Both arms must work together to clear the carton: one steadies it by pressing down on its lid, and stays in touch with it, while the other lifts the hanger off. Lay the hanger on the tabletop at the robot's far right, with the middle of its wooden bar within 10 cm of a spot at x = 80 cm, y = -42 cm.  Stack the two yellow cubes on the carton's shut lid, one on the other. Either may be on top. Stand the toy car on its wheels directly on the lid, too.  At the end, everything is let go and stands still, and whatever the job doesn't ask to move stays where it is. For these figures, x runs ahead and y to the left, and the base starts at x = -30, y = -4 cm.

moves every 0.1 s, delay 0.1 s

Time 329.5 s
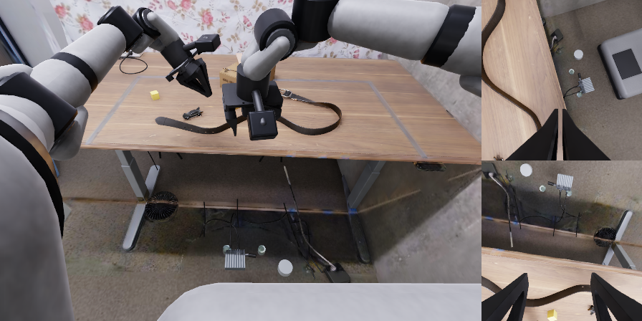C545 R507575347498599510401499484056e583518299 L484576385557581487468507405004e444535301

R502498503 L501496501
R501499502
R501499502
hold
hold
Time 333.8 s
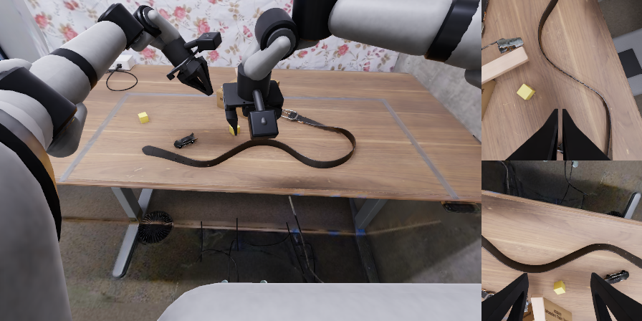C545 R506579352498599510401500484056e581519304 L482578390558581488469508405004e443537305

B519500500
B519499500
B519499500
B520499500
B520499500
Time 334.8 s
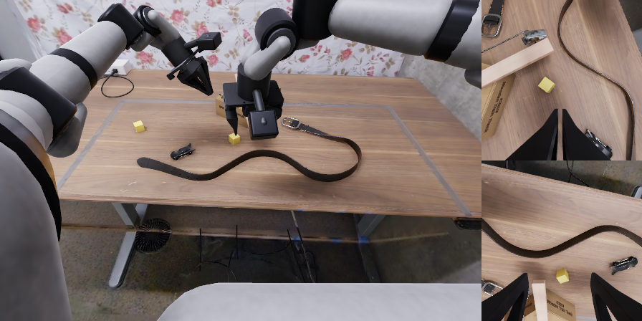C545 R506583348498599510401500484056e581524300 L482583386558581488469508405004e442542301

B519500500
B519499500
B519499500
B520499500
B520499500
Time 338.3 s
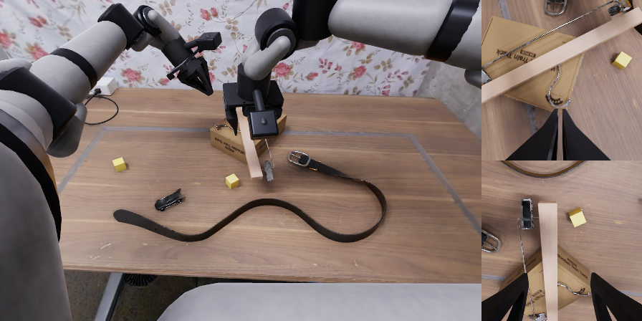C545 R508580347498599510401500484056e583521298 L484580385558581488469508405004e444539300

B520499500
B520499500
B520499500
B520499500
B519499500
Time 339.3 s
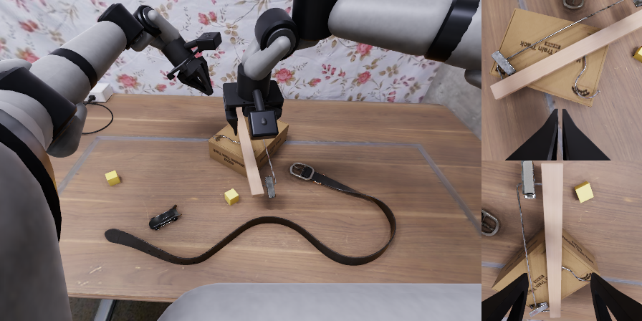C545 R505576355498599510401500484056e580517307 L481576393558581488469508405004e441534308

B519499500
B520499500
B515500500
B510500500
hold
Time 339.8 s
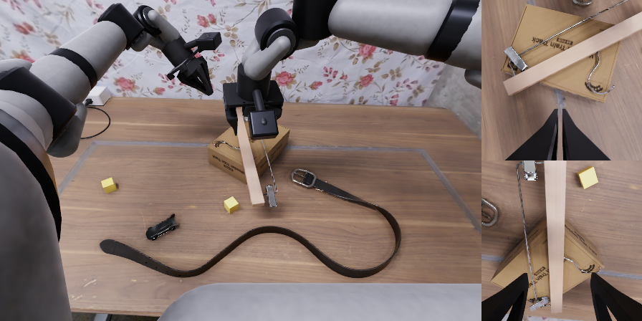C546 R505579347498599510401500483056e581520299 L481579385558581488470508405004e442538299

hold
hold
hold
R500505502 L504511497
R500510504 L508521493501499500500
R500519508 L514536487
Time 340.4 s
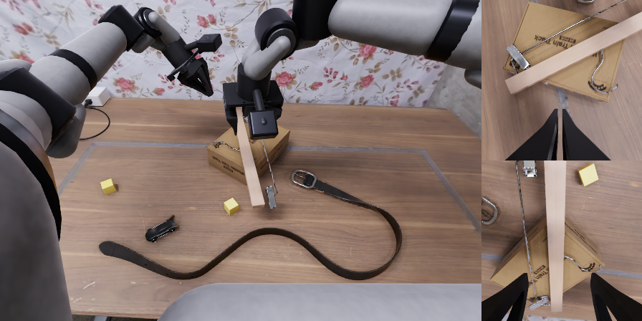C546 R505580347498599510401500483056e580520299 L482581384558581490470509405004e441538298

R500526510501500500500e493507505 L516546484500499500500
R499528509e492508505 L514543487500499500496e495511495
R500526509 L511534490e499507498
R498521507 L509522496
R499521503500500500500 L508517498
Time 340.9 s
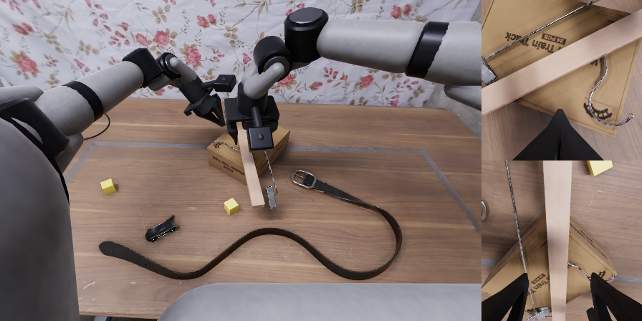C546 R505592352498599512401500484056e578525301 L489600378558581491472510405000e438544295

R499518501 L508519497
R499516500 L509524496
R500512500 L507515497
R501506500 L503507498
R500502501 L500503500
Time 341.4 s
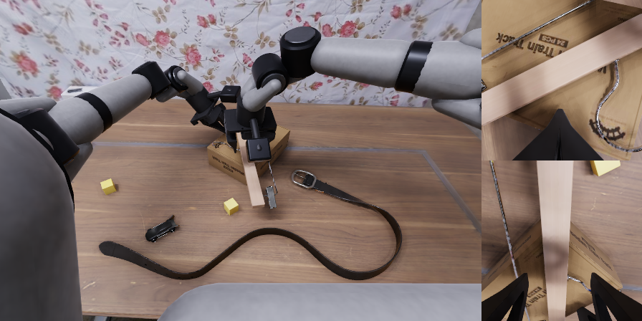C546 R505597352498599511401500483056e577528302 L492606377558581491471510405000e439547295

L500502500
L499502500
L498502500
L499502500
hold
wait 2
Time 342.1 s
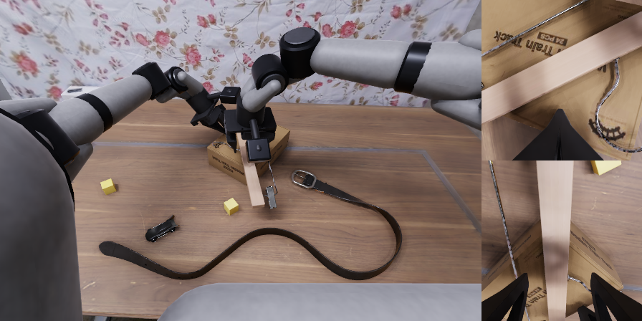C546 R505598352498599512401500484056e577528302 L492606377558581491471510405000e439547295

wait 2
L500501499
L500504498
L502507497
L502509495
L501507496
L500506496
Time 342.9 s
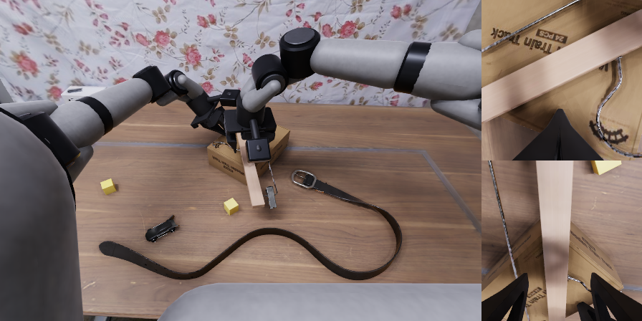C546 R505598352498599512401500484056e577529302 L492608377558581492472511405000e439548295

L500506496
L500506496
L501506496
L500506496
L500506496
L500506496
L500507496
L500507496
L500507496
L501506496
L501506496
L501507496
L501507496
L501507496
R502508500 L501506496
R503516499 L501506496
R503518498500500500495 L500507496
R501515499500500500495 L501507496
R500511500 L501506496
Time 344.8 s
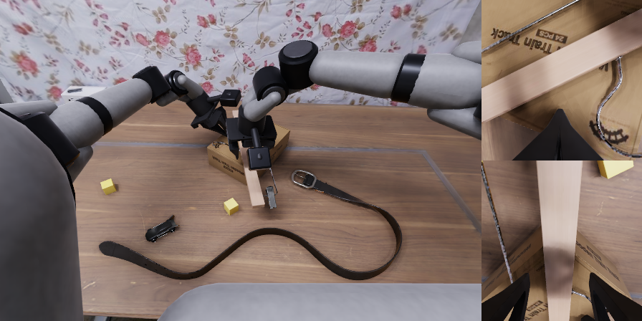C546 R506603352498599512401500484052e578531302 L492608377558581492472511405000e439548295

R499512499 L501506496
R500508499 L501506496
R499503499 L501507496
L501507496
L501507496
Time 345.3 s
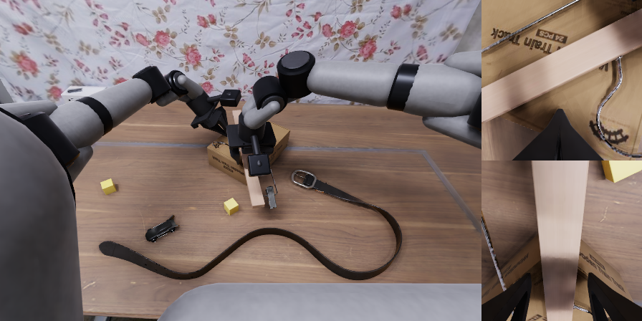C546 R505607352498599512401500484050e578533302 L492608377558581492472511405000e439548295

L501506496
L501506496
L501507496
L501507496
R500499500500500500460 L501506496
R500499500500500500460 L501506496
R500499500500500500465 L501507496
R500499500500500500474 L501507496
R500499500500500500474 L501506496
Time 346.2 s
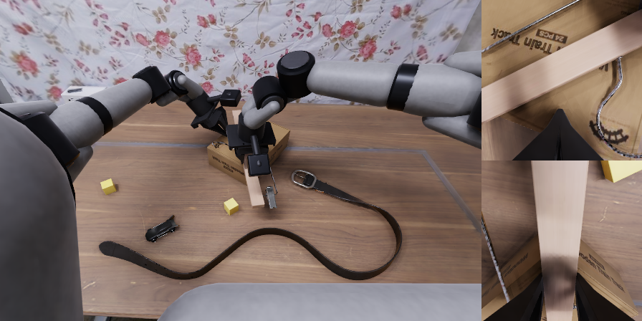C546 R505607352498599512401500484028e578533302 L492608377558581492472511405000e439548295

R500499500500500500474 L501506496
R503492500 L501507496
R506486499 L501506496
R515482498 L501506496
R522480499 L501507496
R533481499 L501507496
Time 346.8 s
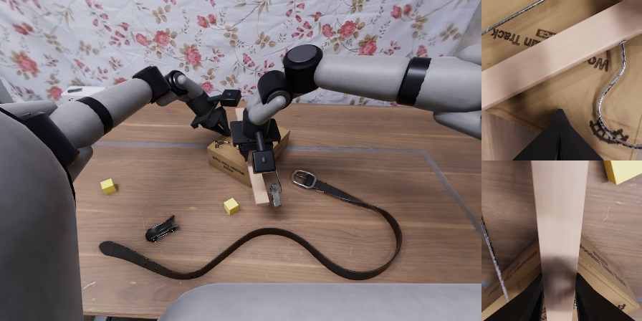C546 R510603351498599511401500484028e582530300 L492608377558581492472511405000e439548295

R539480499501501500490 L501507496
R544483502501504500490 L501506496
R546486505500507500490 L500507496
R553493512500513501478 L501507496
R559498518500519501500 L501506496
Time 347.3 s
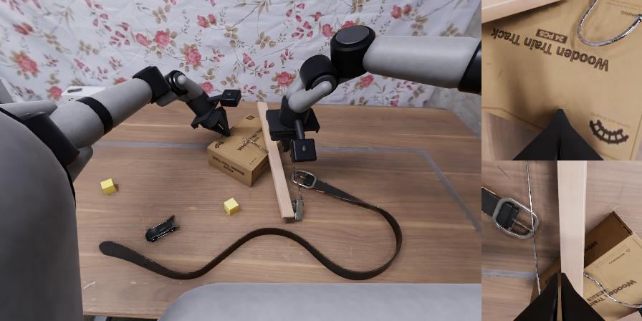C546 R530597353500599512400501491002e591524294 L492608377558581492472511405000e439548295

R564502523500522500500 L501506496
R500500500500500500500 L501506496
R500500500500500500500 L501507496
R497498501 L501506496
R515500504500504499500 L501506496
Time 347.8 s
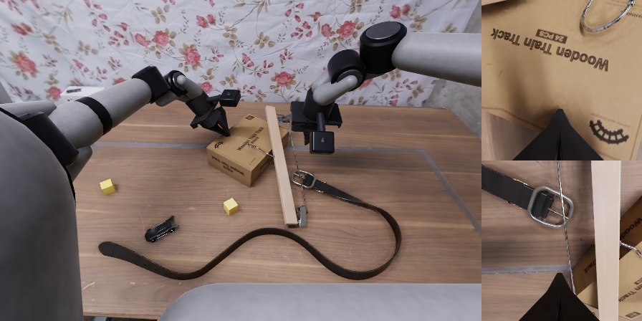C546 R543597359502599513400501507000e596523290 L492608377559581493472512405000e439548295

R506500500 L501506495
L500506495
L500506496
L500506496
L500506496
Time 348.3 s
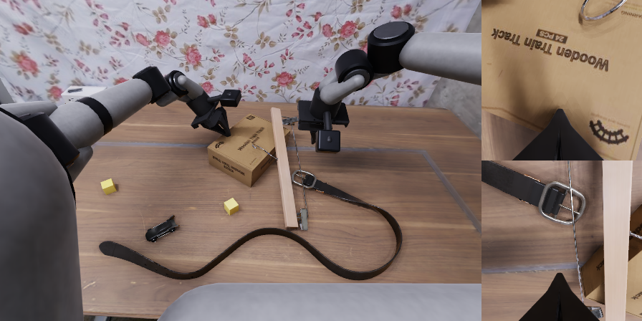C546 R545597359503599513400502509000e596522289 L492608377558581493472512405000e439548295

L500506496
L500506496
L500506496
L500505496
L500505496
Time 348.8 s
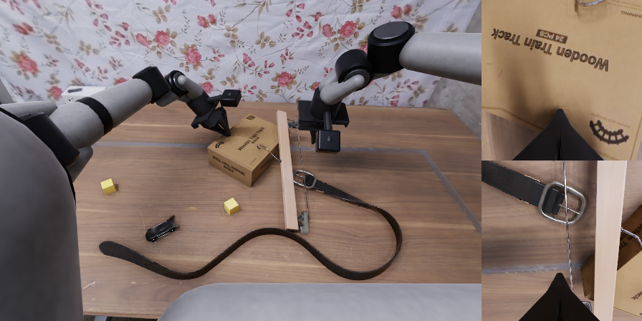C546 R545597359503599513400502509000e596522289 L492608377558581493472512405000e439548295

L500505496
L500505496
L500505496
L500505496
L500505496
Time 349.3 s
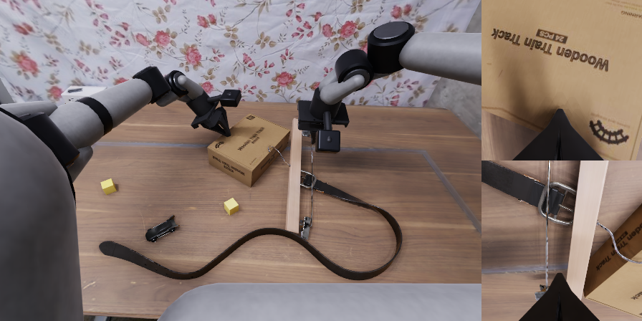C546 R545597359503599513400502509000e596522289 L492608377558581493472512405000e439548295

L500504497
L500504497
L500504497
L500504497
L500504497
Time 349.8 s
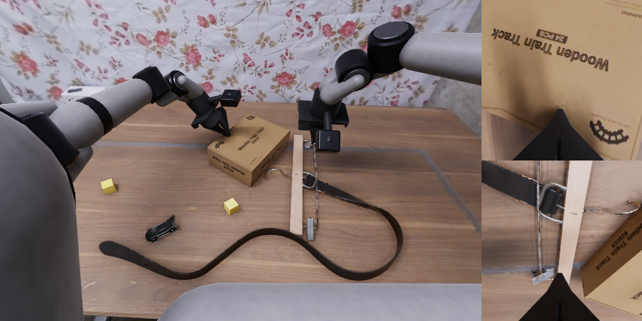C546 R545597359503599513400502509000e597522289 L492608377558581493472512405000e439548295

L500504497
R497500491499502501519 L500504497
R493500481498504501519 L500503497
R491505470497505500540 L500503497
R491508468497505500537 L501503497
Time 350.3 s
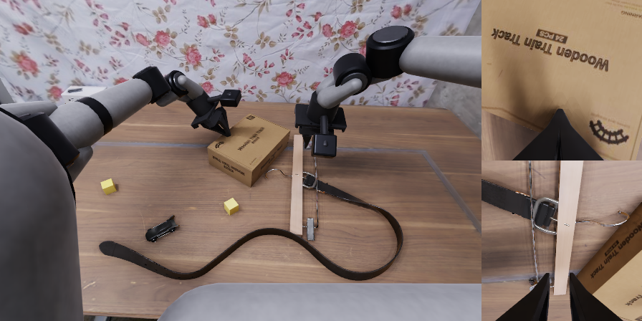C546 R542598352502599510401500513030e598522288 L492608377558581493472512405000e439548295

R492514473498504500524 L500503497
R495519481499503500507 L500503497
R497524488 L500503497
R498529491 L500503497
R499529492 L500503497
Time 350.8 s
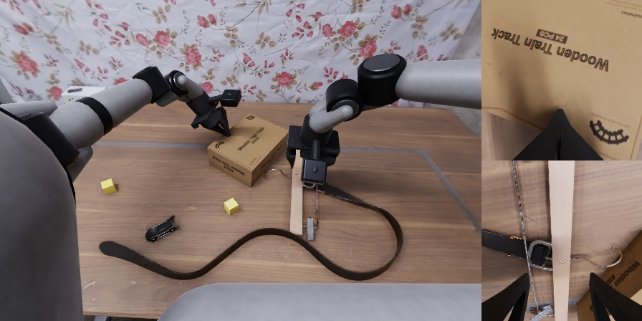C546 R539607343502600508402501518054e600522285 L492608377558581493472512405000e439548295

R496525492 L500503497
R496513496 L500503498
R497505498 L500503498
R498500501 L500502498
R498500502 L500502498
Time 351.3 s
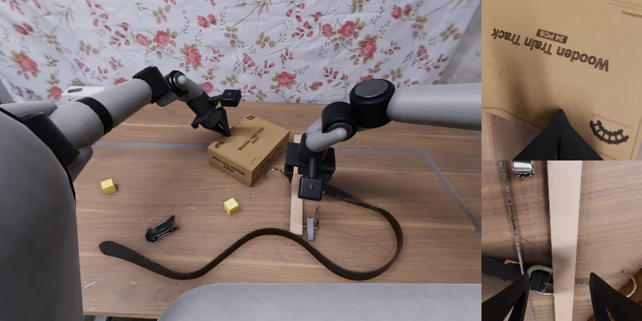C546 R539613340502600507402501518054e600526286 L492608377558581493472512405000e439548295

R498500502 L500502498
L501501497
L500501497
L500502498
L500502498
L500502498
R498509499 L501501498
R497518498501499501500 L501501498
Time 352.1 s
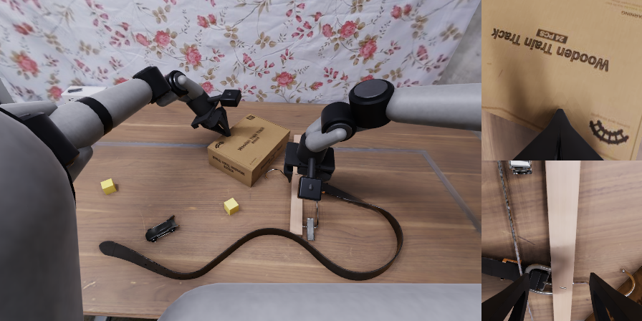C546 R538614341502600509402500518054e600527286 L492608377558581493472512405000e439548295

R498521496 L500502498
R500520496 L500501498
R502516501 L501501498
R503515501 L501501498
R503510500 L500501498
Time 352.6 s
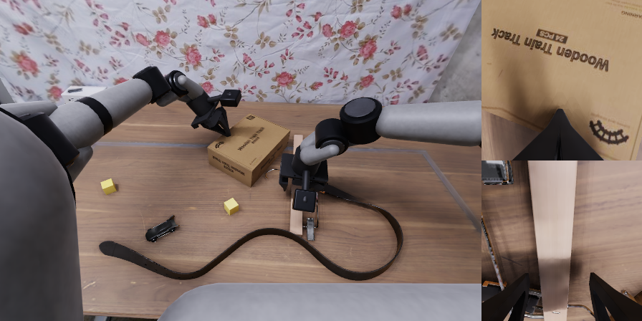C546 R536622340500600509401499516054e600531288 L492608377558581493472512405000e439548295

R503504500 L500501498
R503501502 L500501498
R503501502 L500501498
R503501502 L501501498
R503501502 L501501498
R503501501 L501501498
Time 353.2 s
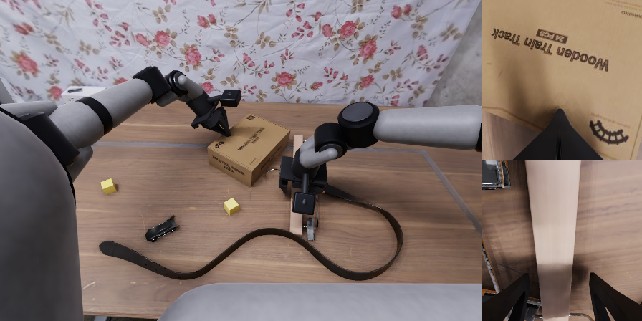C546 R537624340500600509401499516054e599532288 L492608377558581493472512405000e439548295

L500501498
L500501498
L500501498
R501500500500500500460 L500501498
R500500500500500500460 L501501498
R500500500500500500461 L501500498
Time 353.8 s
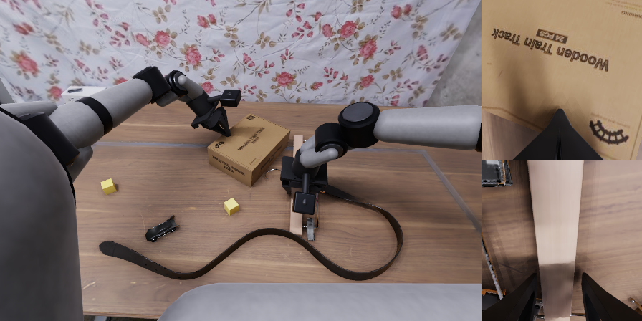C546 R537624340501600509401499517028e599532288 L492608377558581493472512405000e439548295

R501500500500500500474 L500501498
R501500500500500500474 L500501498
R500499500500500500474 L501500498
R502493500 L500500498
R505486501 L500501498
R511480502 L501501498
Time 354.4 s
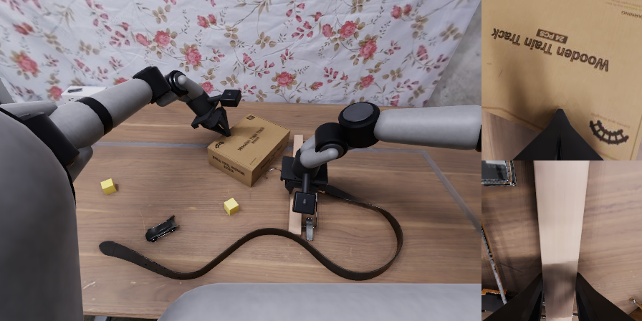C546 R539623340501600509401500517028e600530287 L492608377558581493472512405000e439548295

R513475502 L501500498
R520470504
R526466506
R530465508 L500501498
R530466510500502500490
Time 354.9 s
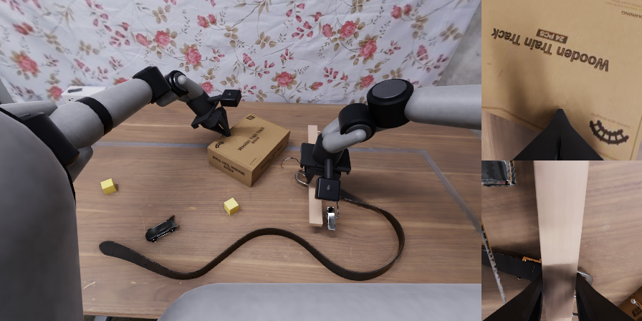C546 R550611342501600508401500516028e604523282 L492608377558581493472512405000e439548295

R534472518500508500490
R537477526501513499490
R540485536500521499490
R540491543500527500490
R539496547500529501490
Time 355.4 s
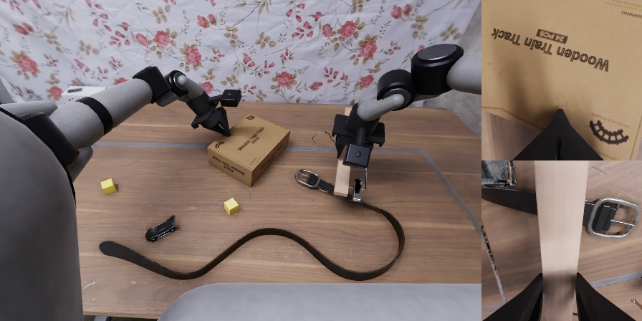C546 R570601358505600509410501544028e604521281 L492608377558581493472512405000e439548295

R537501543499527501490 L500500498
R536508538499523501490
R533512534499519501490
R529520523499512501490
R526526514499506500490
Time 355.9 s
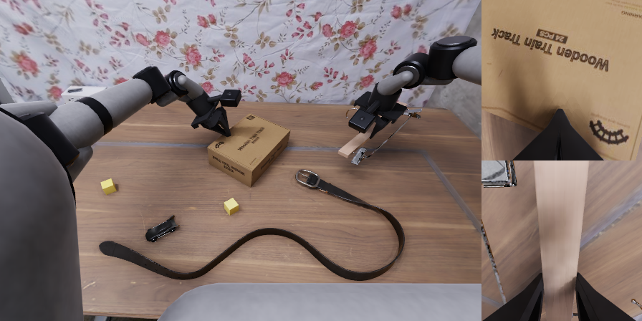C546 R589604376507600506433500574028e599528289 L492608377558581493472512405000e439548295

R522530508
R520530507
R510525505
R502520503 L500500498
R496515503
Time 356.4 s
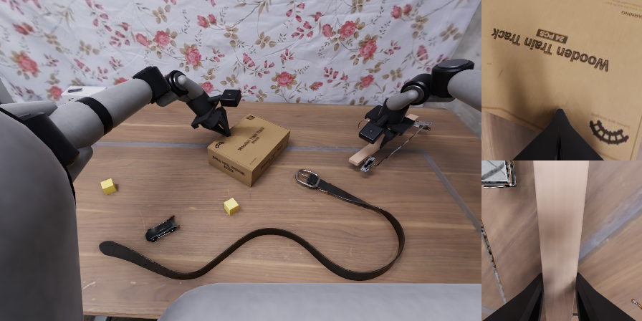C546 R601618380508600505436501577028e593538296 L492608377558581493472512405000e439548295

R496514501 L500500499
R497507501 L500500499
R497501501 L501499498
R497499502 L500499498
R498498502
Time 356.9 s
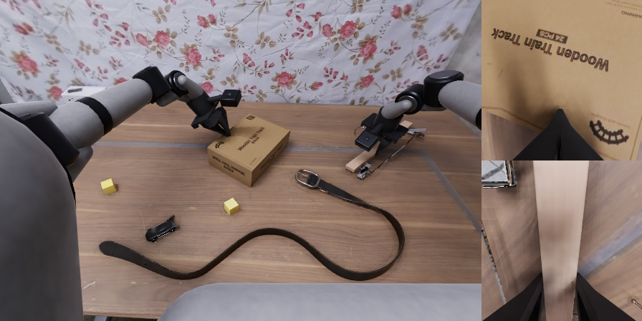C546 R601622380508600504436501577028e591541298 L492608377558581493472512405000e439548295

R498498502 L500499498
R498498502
R498498501
hold
hold
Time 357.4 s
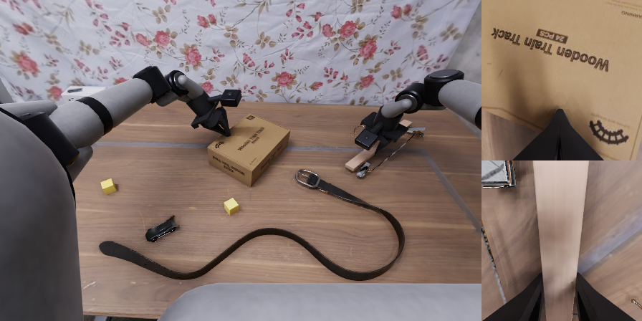C546 R600622380507600505435501576028e591541298 L492608377558581493472511405000e439548295

R499498501 L500500499
R499498501
R499498501
R500498501
hold
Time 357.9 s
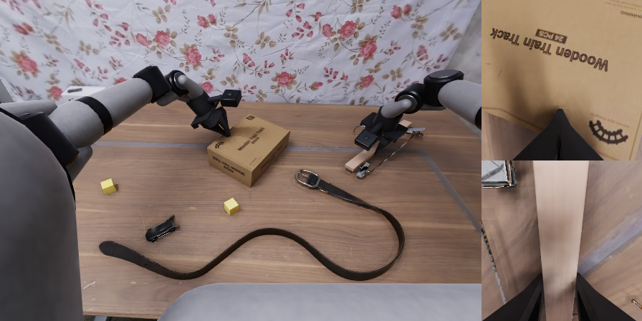C546 R600622380507600505436501576028e591541298 L492608377558581492472511405000e437546294

L500500500
R500501501 L500488500
R500504501 L500476500
R500507500 L493467490500494504514
R500510497 L487458483500488507508
R500509496499500500527 L477469472500481511513
R501507496499500500527 L469484466499476515507
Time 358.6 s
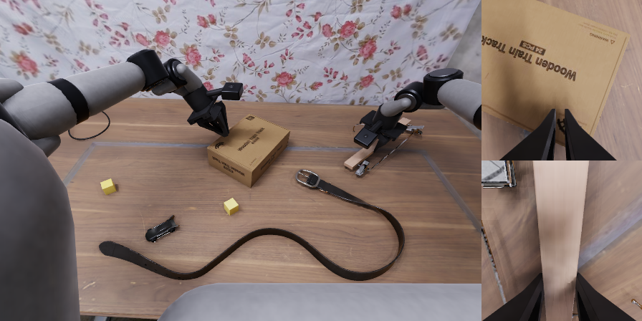C546 R600622382506600507435499576029e591541298 L490599368552585492482502402009e431538289

R501492497499500500524 L468493459498476516515
R502478497499500500506 L469492460498476515511
R502462498 L471489462499476515516
R503453498 L472489463499476515511
R502455485 L474492460498477515515e491489480
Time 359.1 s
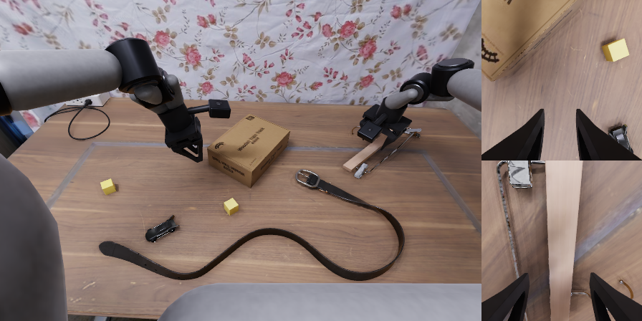C546 R598613380505600506435499576054e594535295 L475599344527596501526493404030e421522273

R501460471 L473494459498477515511e491495484
R501464456 L474500459498479513516
R501466447 L473506458498480512512
R500474455 L476513465499486509507
R501480468 L480518471500492506500
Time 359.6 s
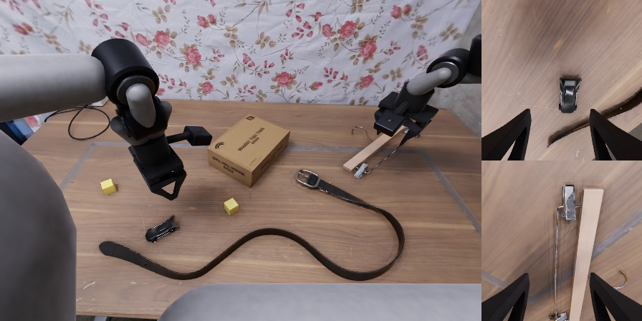C546 R595595361506600505434500575054e606517278 L462600321503600499561497421052e417520266

R502490484 L485520479501496503500e498492484
R500498494 L490518484e500491486
R501502500 L493504501504500501500
R500502500 L494495512505500501500
R500502500 L499495510504500500500
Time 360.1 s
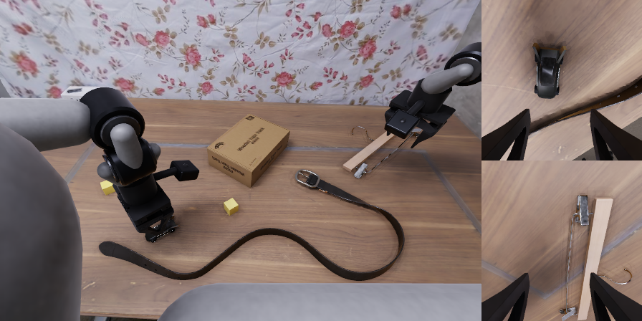C546 R595591355506600506435500576054e608512270 L457610308499600495565497424053e416519260

R501502500 L500495509504500500500
R501502500 L500495509503500500500
L499495509503500500500
L500496507
L499498504
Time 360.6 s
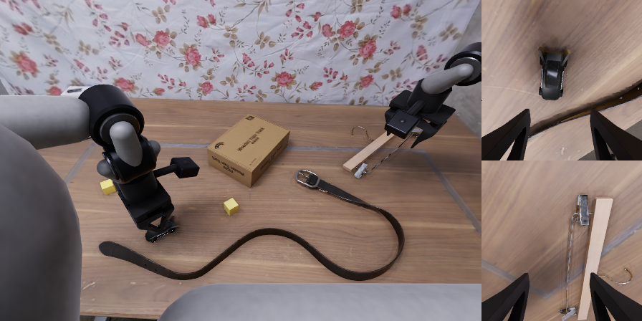C546 R595591355506600506435500576054e608512270 L457609310500600497565498424053e416519260

L500499502
L499499502
hold
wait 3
L499509502501503500500
L499518503501505500500
